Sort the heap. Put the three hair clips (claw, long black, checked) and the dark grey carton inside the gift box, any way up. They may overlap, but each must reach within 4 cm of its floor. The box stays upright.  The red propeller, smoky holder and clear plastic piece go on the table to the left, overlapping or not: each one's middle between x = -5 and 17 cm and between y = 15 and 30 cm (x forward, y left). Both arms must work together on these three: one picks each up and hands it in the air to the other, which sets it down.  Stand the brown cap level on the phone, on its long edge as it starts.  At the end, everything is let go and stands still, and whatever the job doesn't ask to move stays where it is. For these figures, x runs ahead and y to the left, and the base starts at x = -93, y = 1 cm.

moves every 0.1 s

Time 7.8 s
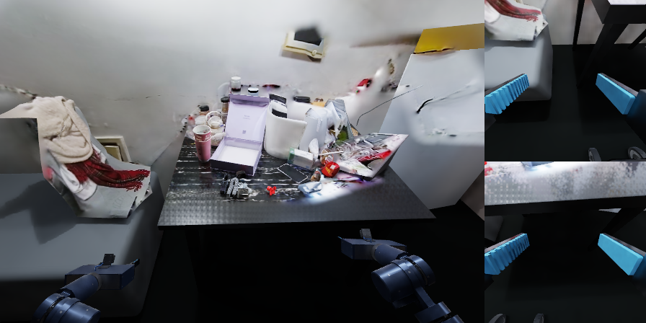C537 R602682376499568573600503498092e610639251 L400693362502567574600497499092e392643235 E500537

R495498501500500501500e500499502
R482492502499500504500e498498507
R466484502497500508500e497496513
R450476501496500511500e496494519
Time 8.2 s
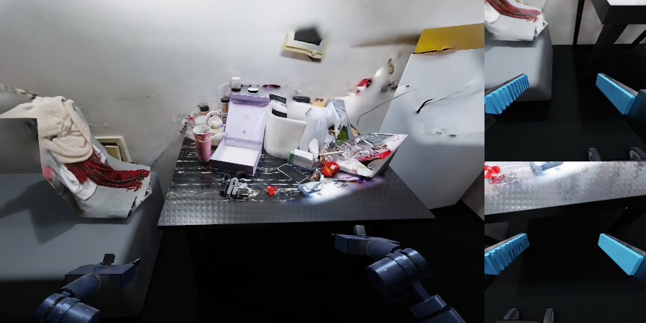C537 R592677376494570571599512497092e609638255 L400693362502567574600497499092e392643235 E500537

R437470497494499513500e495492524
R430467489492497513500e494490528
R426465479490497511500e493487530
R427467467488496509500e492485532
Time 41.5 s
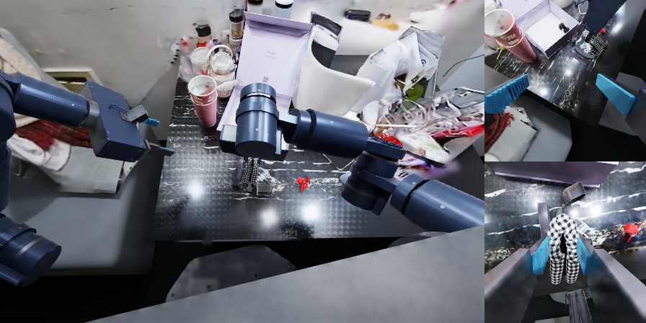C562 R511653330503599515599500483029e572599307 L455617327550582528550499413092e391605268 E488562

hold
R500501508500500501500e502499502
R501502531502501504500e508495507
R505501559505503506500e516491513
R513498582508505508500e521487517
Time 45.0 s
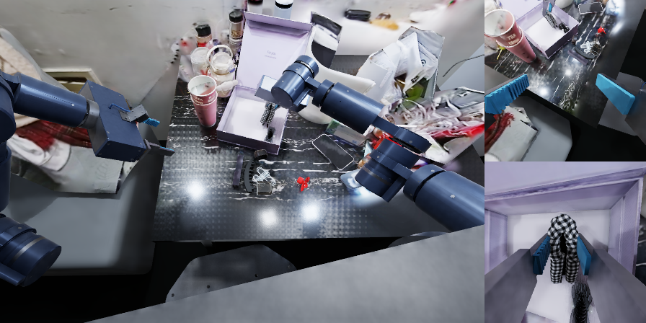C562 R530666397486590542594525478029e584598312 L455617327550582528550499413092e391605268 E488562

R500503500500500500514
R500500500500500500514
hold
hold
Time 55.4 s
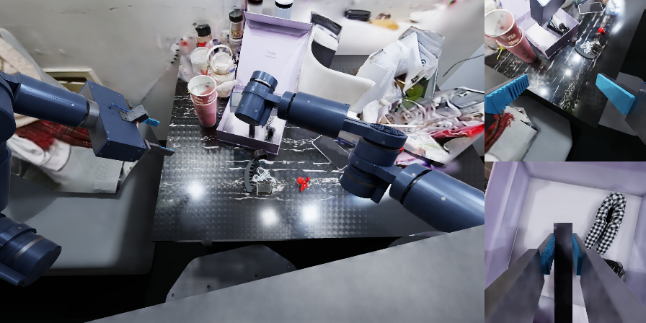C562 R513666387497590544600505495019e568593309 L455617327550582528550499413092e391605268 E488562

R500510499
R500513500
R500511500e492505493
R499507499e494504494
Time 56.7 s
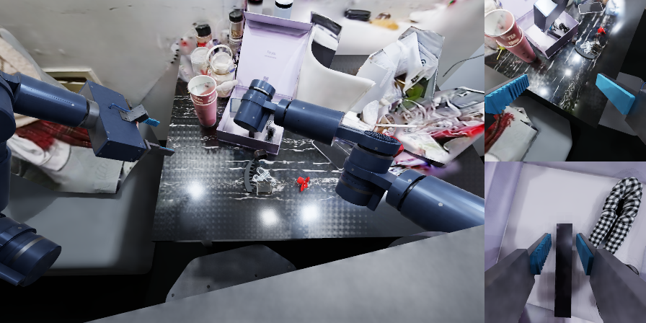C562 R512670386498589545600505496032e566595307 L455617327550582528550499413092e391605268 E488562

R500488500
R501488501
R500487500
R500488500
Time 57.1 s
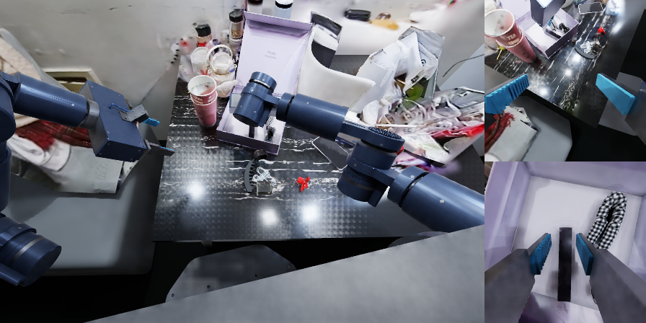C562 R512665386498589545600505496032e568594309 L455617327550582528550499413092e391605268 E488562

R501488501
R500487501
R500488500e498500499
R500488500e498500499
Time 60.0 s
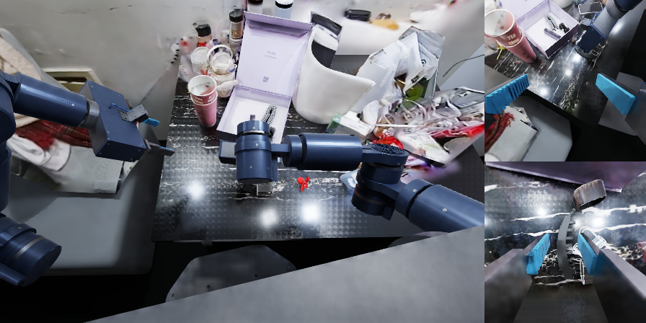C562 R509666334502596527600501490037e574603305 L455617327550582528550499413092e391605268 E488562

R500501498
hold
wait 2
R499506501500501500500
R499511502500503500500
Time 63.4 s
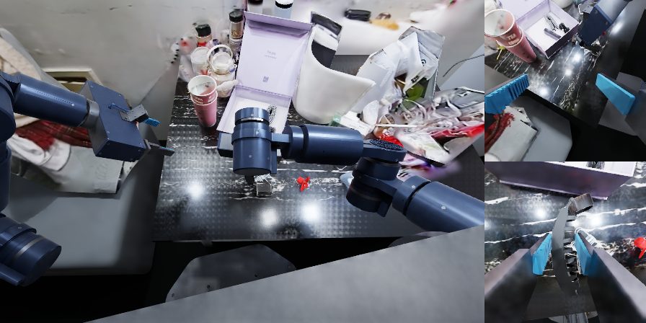C562 R509658335503596526599500487029e572600306 L455617327550582528550499413092e391605268 E488562

R500491499
R500488500
R500491501
R500496500
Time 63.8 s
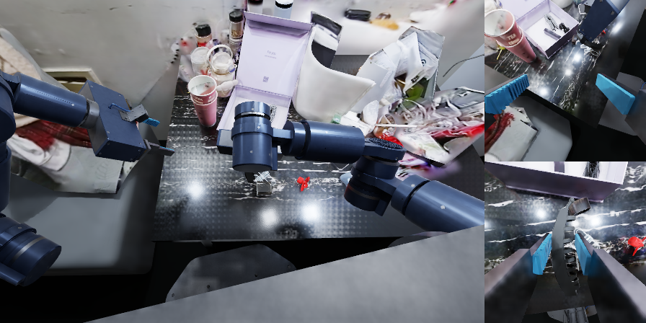C562 R510655335504596526599500487029e571599306 L455617327550582528550499413092e391605268 E488562

hold
hold
hold
R498501505500499500500e499498501
R493502518501496501500e500495504
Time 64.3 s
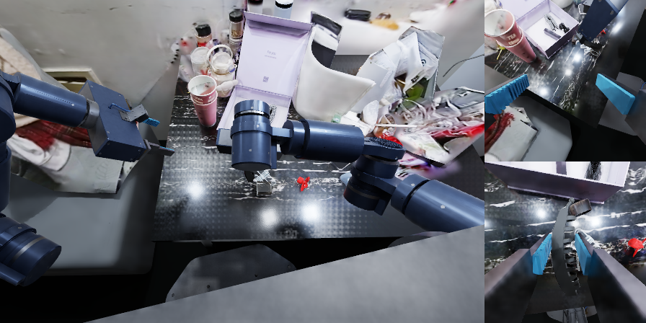C562 R508655336503596527599500489029e571599307 L455617327550582528550499413092e391605268 E488562

R487502535503492503500e502491508
R484501549505489504500e503488510
R485498561507488505500e503486511
R488493568509488505500e504485512
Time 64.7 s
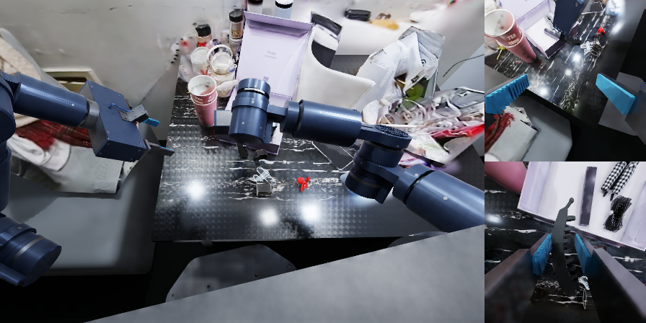C562 R501654359491594534599507508029e572594311 L455617327550582528550499413092e391605268 E488562

R492489569511489504500e503484511
R496486563511490503500e503486509
R500486550509492502500e502489507
R501490530506496501500e501493504
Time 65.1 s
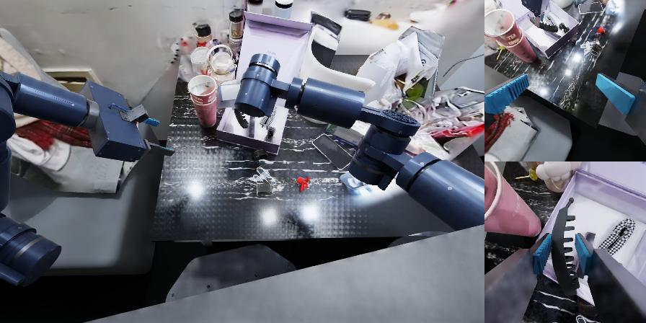C562 R500649383482587545597508522029e573588314 L455617327550582528550499413092e391605268 E488562

R500496511e500497502
R500500502
hold
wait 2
R500506500
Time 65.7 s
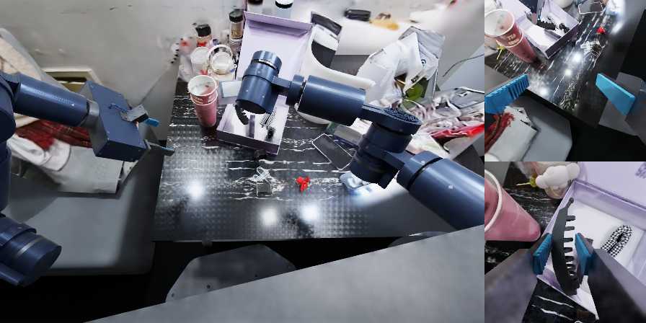C562 R500649385482587546597509523029e573588314 L455617327550582528550499413092e391605268 E488562

R500511500
R500510500
R500511500
R500513500e495511492
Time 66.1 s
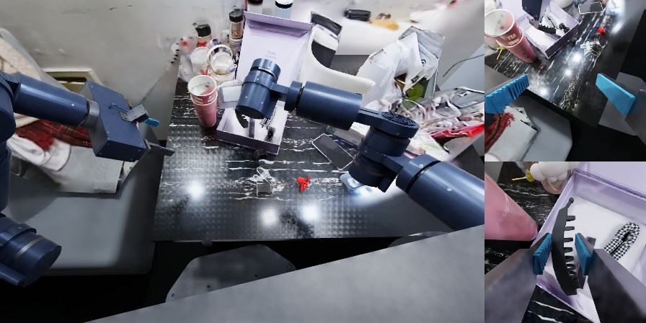C562 R500654385482587546597508523029e573590313 L455617327550582528550499413092e391605268 E488562

R500511500e494511491
R499512499
R500513499
R500510499
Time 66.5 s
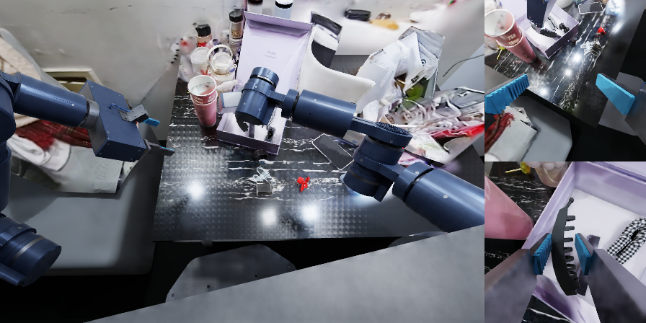C562 R500659385482587546597509522029e571593310 L455617327550582528550499413092e391605268 E488562

R500511500
R500513500
R500511499
R500511500
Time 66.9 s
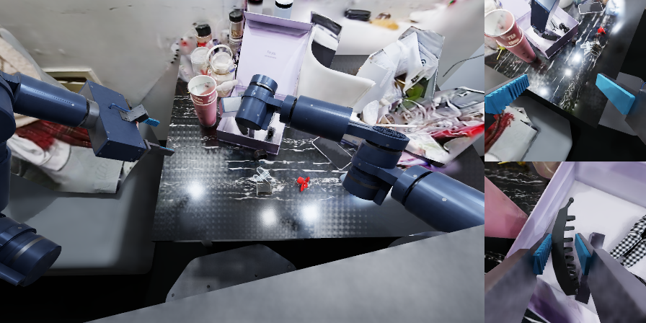C562 R500664385482587546597509522029e571595309 L455617327550582528550499413092e391605268 E488562

R500513500e494507492
R500511499e494507492
R499508499
R499506500
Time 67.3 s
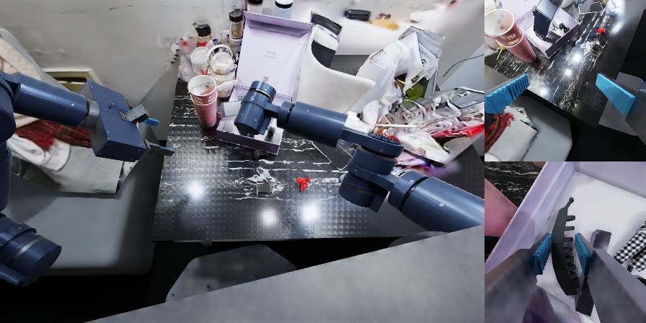C562 R500668385482587546597508522029e569597307 L455617327550582528550499413092e391605268 E488562

R500503500500500500514
R500501500500500500514
hold
hold
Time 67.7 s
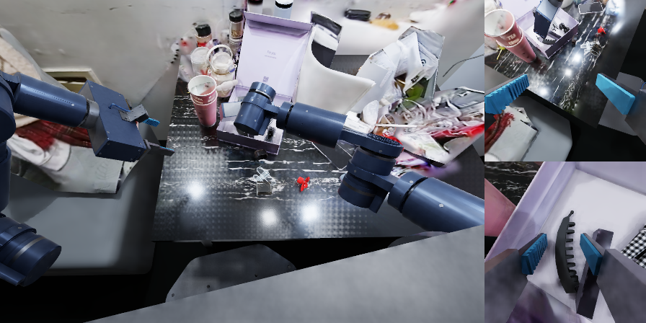C562 R500668385482587546597509522043e569597307 L455617327550582528550499413092e391605268 E488562

hold
hold
R500493500
R500487500
R501489500
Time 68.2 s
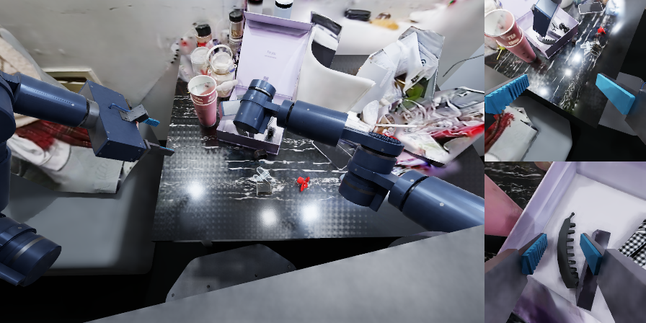C562 R500666385482587546597508523043e569596307 L455617327550582528550499413092e391605268 E488562

R501489500
R500487500
R500489501
R500489501500500500504
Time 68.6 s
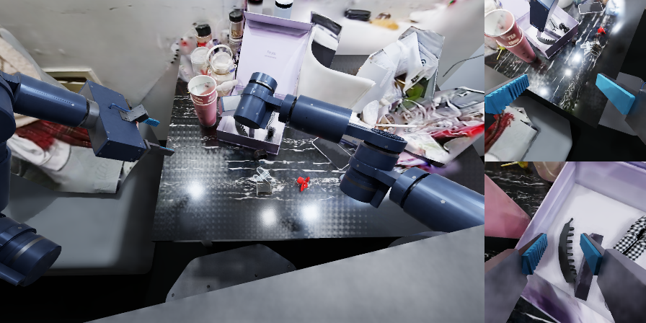C562 R500661385482587546597508523044e570595309 L455617327550582528550499413092e391605268 E488562

R500487500
R500488500e498501499
R501488500500500500505e497501498
R500487499499500500505
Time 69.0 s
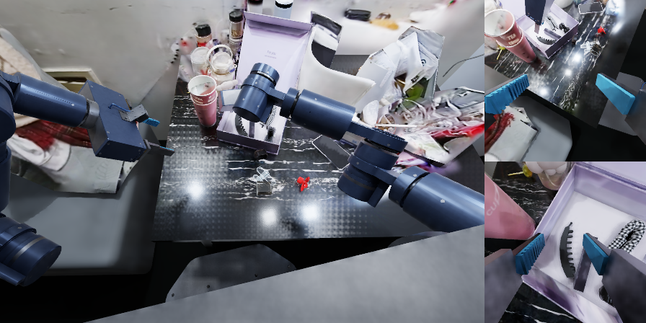C562 R500655385482587546597508523050e570595309 L455617327550582528550499413092e391605268 E488562

R500489500
R499489501
R500487500
R500488500
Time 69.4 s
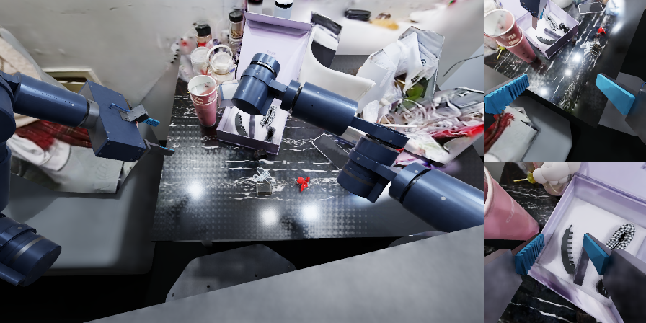C562 R500650385482587546597508523051e570593310 L455617327550582528550499413092e391605268 E488562

R500489500501500500508
R500487500500500500508e497501498
R500489500e495500498
R499488500500500501505
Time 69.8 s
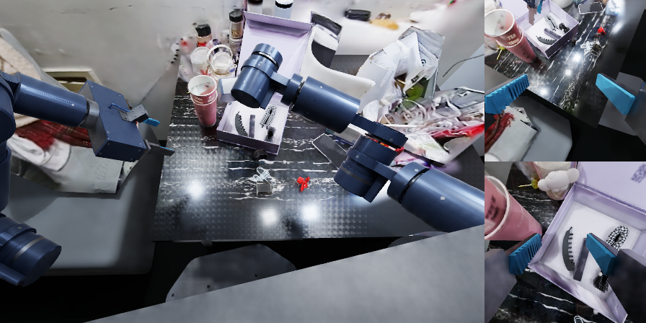C562 R500645385482587545597509523060e569592310 L455617327550582528550499413092e391605268 E488562

R500486501500500500505
R499489500
R501495500
hold
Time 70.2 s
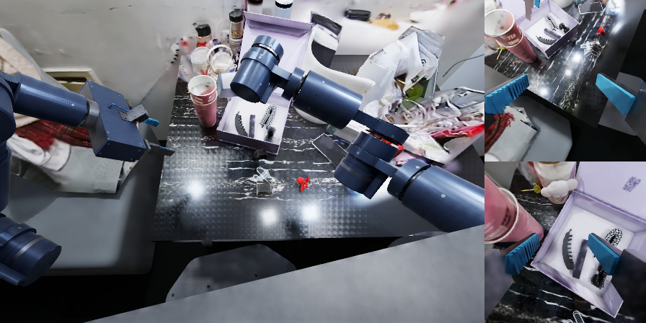C562 R500642385482587546597508523063e569591311 L455617327550582528550499413092e391605268 E488562

hold
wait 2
R501505492498501500500e502504498
R505518469492504500500e506512495
R512533442485507500500e511522491
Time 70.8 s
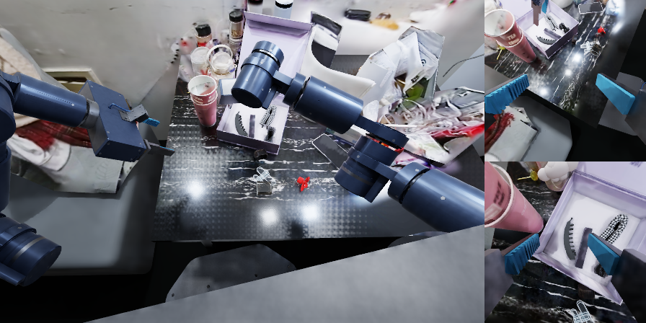C562 R502647375483591539598510518063e570594309 L455617327550582528550499413092e391605268 E488562

R520540421480508498500e515528486
R527539408478508495500e517530483
R533533406479507493500e518530481
R535524414482506492500e517527481
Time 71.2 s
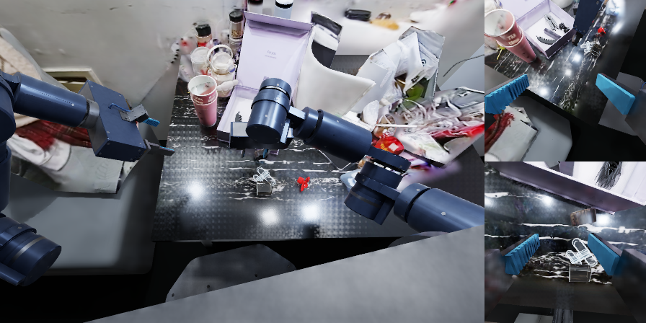C562 R514662337494599510600506502063e577606303 L455617327550582528550499413092e391605268 E488562

R532515432486504493500e514521484
R520508459492502496500e509513489
R508503485497501498500e503505496
R501500498
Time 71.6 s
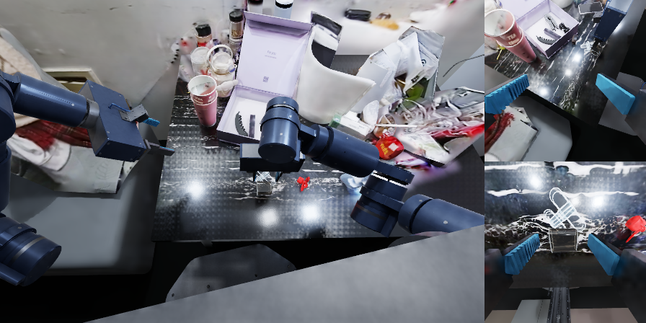C562 R521665322500600500600500499063e581611299 L455617327550582528550499413092e391605268 E488562

hold
hold
hold
R499506500500498500500
R498512500500497500500
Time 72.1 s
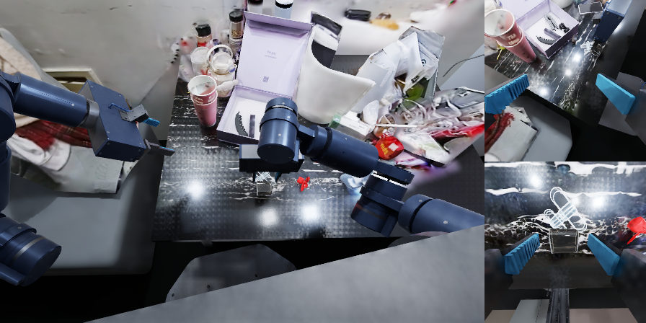C562 R521666322500600500600500501063e581611298 L455617327550582528550499413092e391605268 E488562

R499508500
R500508499
R500512500
R500508500
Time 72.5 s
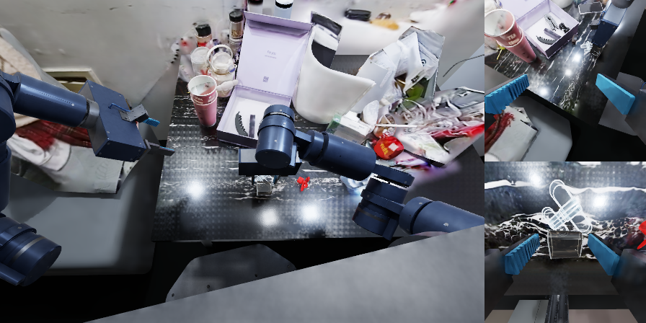C562 R521670322500600500600500502063e581612297 L455617327550582528550499413092e391605268 E488562

R500508500
R500512500
R501508500
R501505500
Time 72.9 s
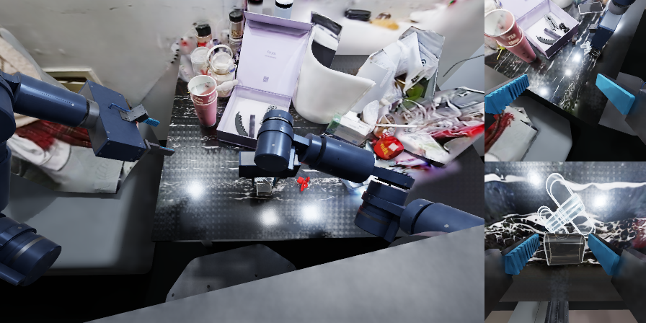C562 R521674322500600500600500502063e582613297 L455617327550582528550499413092e391605268 E488562

R500505500
R500503500500499500495
R500501500500499500495
R500500500500500500490
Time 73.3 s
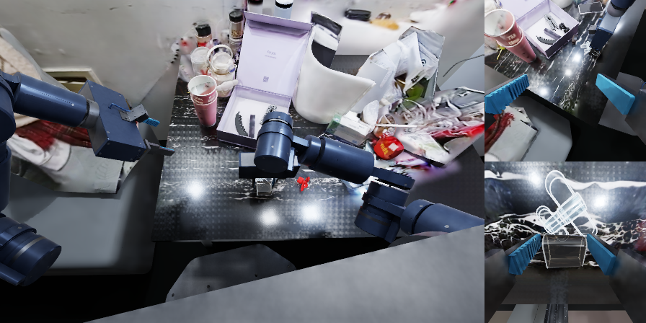C562 R521675322500600500600500502055e582614296 L455617327550582528550499413092e391605268 E488562

R500500500500500500490
R500500500500500500490
R500500500500500500490
R500500500500500500490
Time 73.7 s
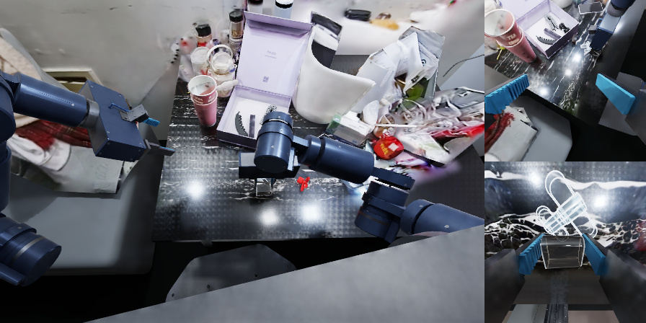C562 R521675322500600500600500502046e582614296 L455617327550582528550499413092e391605268 E488562

R500500500500500500495
R500500500500500500495
R500494500500500500495
R500488500501500500505
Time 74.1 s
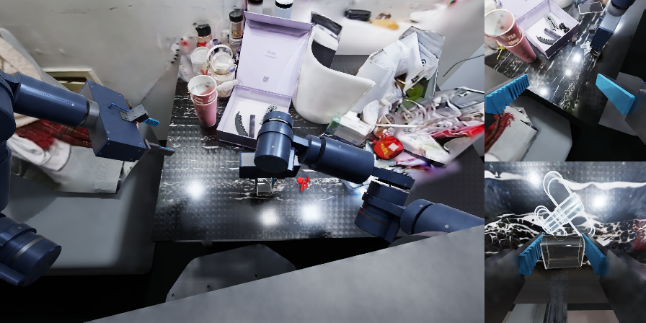C562 R521674322501600500600499503046e582613297 L455617327550582528550499413092e391605268 E488562

R500492501
R500492500
R500487500
R500491500
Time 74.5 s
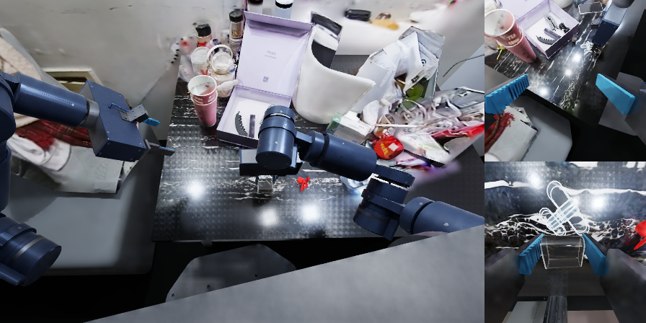C562 R521670322501600501600499503046e581612298 L455617327550582528550499413092e391605268 E488562

R500492500
R500488500
R499492500
R499492500
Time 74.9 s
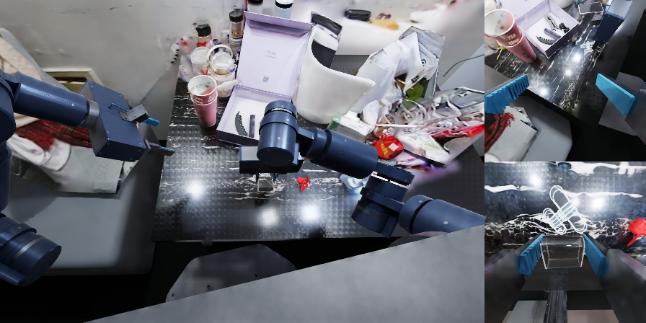C562 R521666322501600501600499503046e581612298 L455617327550582528550499413092e391605268 E488562

R500487500
R500491500
R500498500500519500500
R500500500499538500500
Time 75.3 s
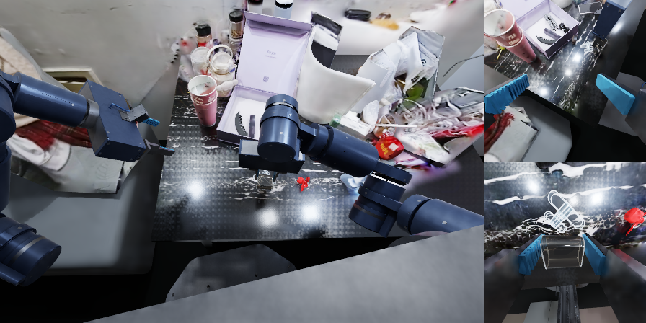C562 R521663322500600501598500481046e579612298 L455617327550582528550499413092e391605268 E488562

R500500500499540500500
R500500500500540500500
R499500499500540500500
R499500499500541500500
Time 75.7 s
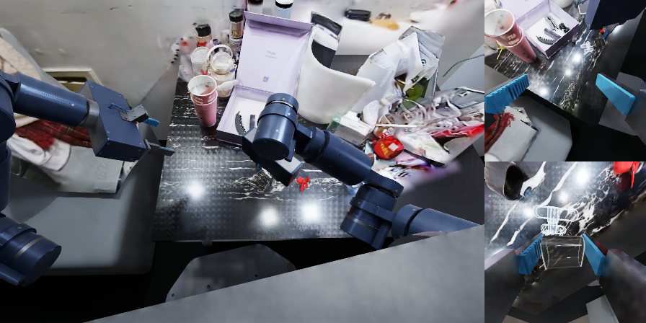C562 R521663322500600500567500425046e575614292 L455617327550582528550499413092e391605268 E488562

R499500499500541500500
R500500499500540500500
R500500499500521500500
hold
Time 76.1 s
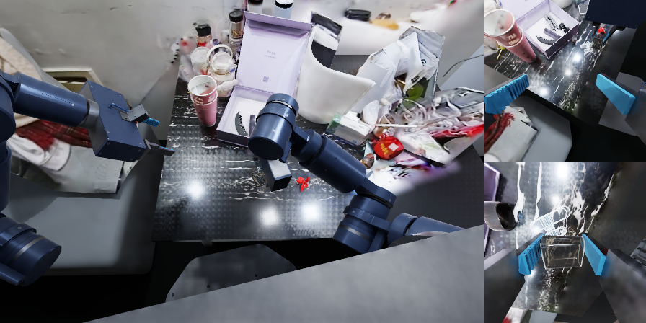C562 R521663322501600500529500404046e571616288 L455617327550582528550499413092e391605268 E488562

hold
hold
R498494505499499502500e499496505
R493479516496497506500e498487519
R486460526494494511500e496475533
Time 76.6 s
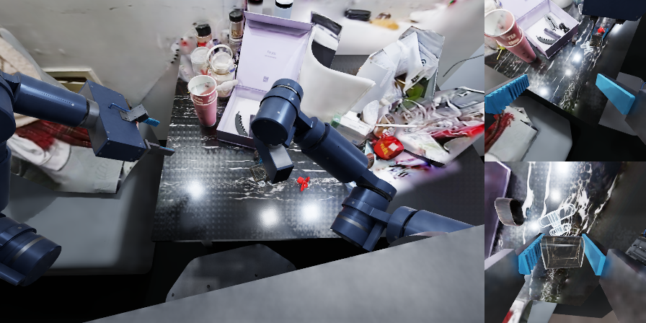C562 R518657326494600496533498405046e570612293 L455617327550582528550499413092e391605268 E488562

R480443530493490515500e495466539
R477434527494488518500e495461538
R479437519496489517500e497465531
R486457510497493511500e498476519
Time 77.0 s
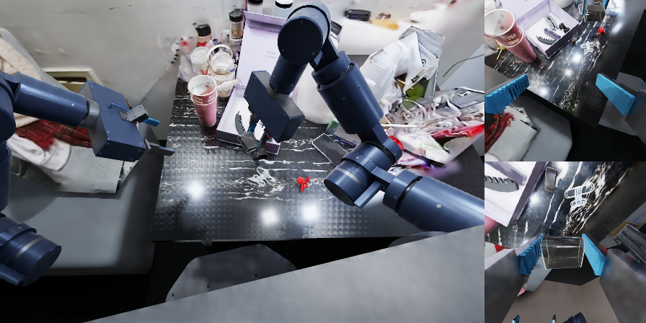C562 R510632335473595485548500412046e569599307 L455617327550582528550499413092e391605268 E488562

R495483504499497504500e499490507
R499497501
hold
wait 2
L513503502501500499500e506502499
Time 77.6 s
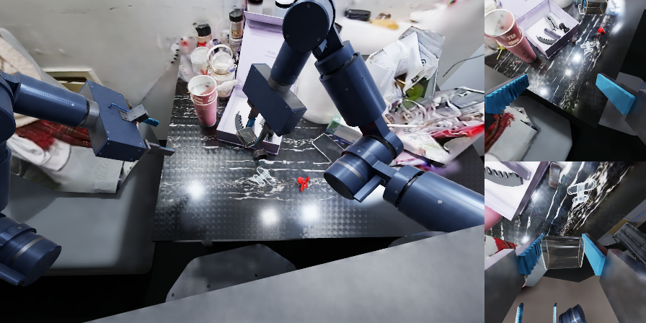C562 R509629336471594484549500413046e568596308 L456617327550582529550500413092e393605267 E488562

L546509507501499495500e522506498
L579513510502499492500e538508497
L595510507505500491500e545508495
L590503501507501491500e542506494
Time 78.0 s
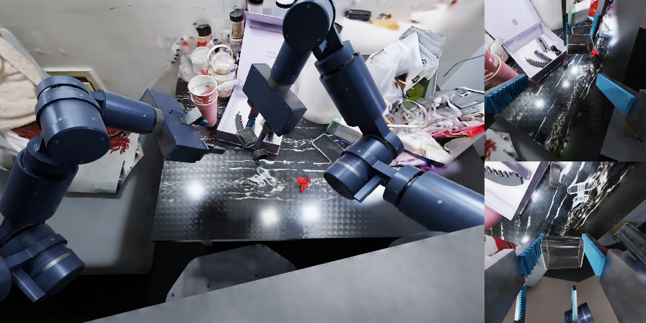C562 R509629336471594484549500413046e568596308 L489621331559574533550499414092e406608267 E488562

L559499498505501494500e528503495
L522499498e511500498
L503500500
hold
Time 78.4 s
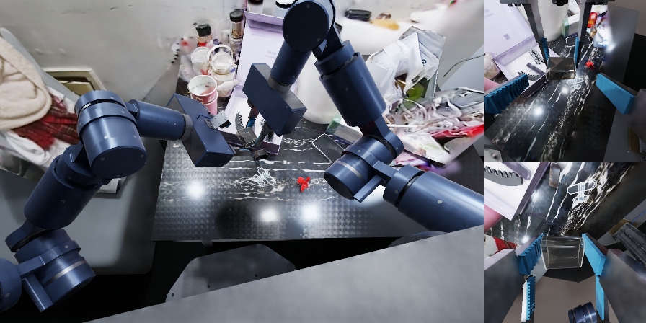C562 R509629336471594484549500413046e568596308 L500621330562571535549500413092e413609266 E488562

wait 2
L501502501500500500495
L503504503500500500495
L503504503500500500490
L503503502500500500490
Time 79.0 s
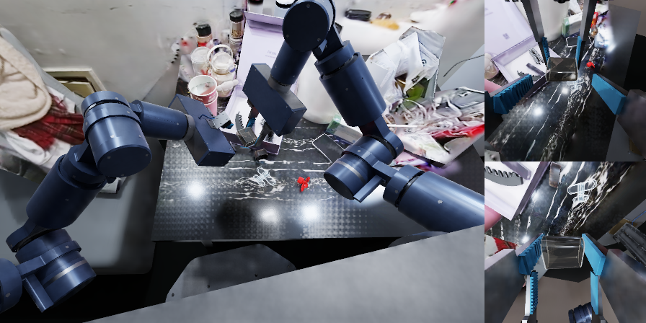C562 R509629336471594484549500413046e568596308 L501622331562571535549500413079e413608266 E488562

L503503502500500500490
L502503502500500500492
L502502502
L502502502
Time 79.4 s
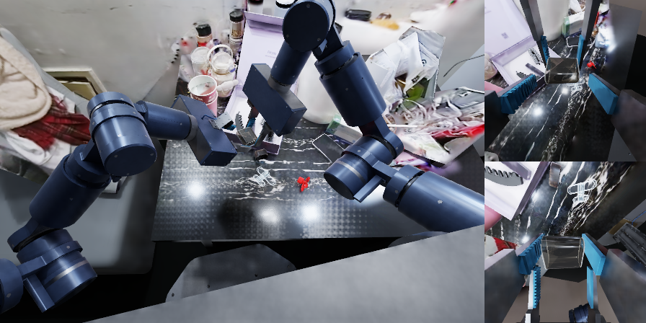C562 R509629336471594484549500413046e568596308 L502624332562571535550499413070e414608265 E488562

L502502501
L502502501
L502502501
L501501501
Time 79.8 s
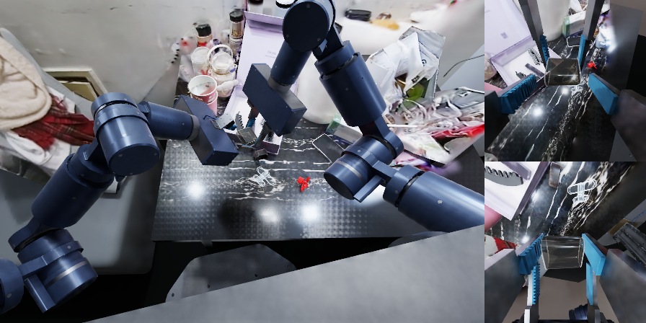C562 R509629336471594484549500413046e568596308 L502625333562571535550499413070e414608265 E488562

L501501501
L502502500
L502502500
L501502501
